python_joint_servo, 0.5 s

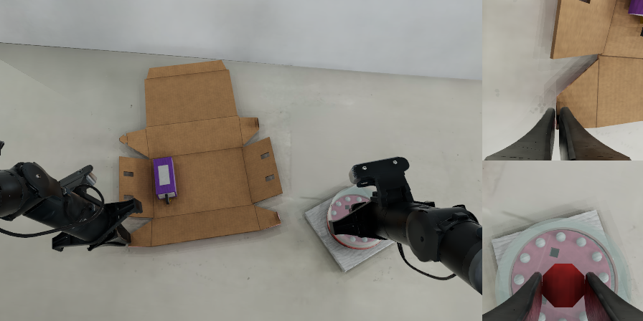R joints 17 85 -36 6 14 -7, 310 -206 87, 47 14 -87, 29 -96 0, 30. L joints -2 96 -35 -39 36 10, 243 212 39, 7 -37 -93, 36 -86 37, 2. Camera 21 -21 713, 51 5 -86, 9 -100 0
right.servo_j([0.288, 1.492, -0.623, 0.111, 0.241, -0.114])
right.gripper.move(0.030)
left.servo_j([-0.036, 1.671, -0.614, -0.686, 0.630, 0.170])
left.gripper.move(0.002)

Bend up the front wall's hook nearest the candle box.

right.servo_j([0.287, 1.529, -0.597, 0.190, 0.177, -0.188])
right.gripper.move(0.019)
left.servo_j([-0.036, 1.672, -0.614, -0.688, 0.629, 0.174])
left.gripper.move(0.000)
